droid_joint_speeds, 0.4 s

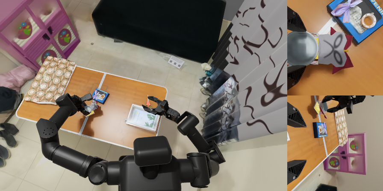R joints -6 -35 19 -134 -34 44 15, 449 3 242, 54 78 -32, 82 -57 -1, 69. L joints 79 113 52 -81 35 25 -50, 446 481 67, 6 -13 -99, -90 -43 0, 72. Camera 32 32 1317, 39 -1 -92, -1 -100 1

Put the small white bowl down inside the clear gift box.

[0.00, 0.00, 0.00, 0.00, 0.00, 0.00, 0.00, 0.35, 0.03, 0.02, 0.00, 0.03, 0.02, -0.02, 0.02, 0.72]
